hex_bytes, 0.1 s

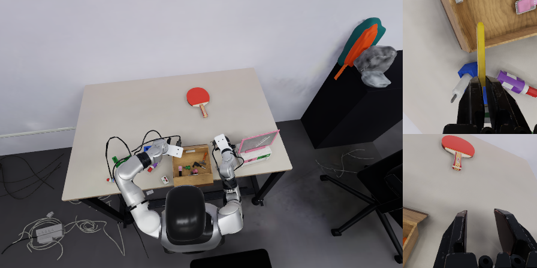R 97 924 556, -11 38 92, 90 -35 25, 30. L -178 929 491, 3 93 37, -23 36 -90, 7. Camera 1051, -1 84 54, 100 1 0

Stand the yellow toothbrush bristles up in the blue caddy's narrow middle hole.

800800800800800800A4D7BC8087F382F7AA8BDFFF
